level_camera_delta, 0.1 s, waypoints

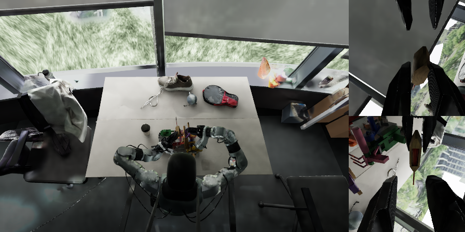R 100 881 367, -81 52 26, -54 -84 1, 30. L 37 911 359, 72 -36 59, 46 89 -3, 16. Camera 1154, 2 89 46, 100 -2 0

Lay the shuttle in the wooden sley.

R500500500500500500501 L506498500500500499484
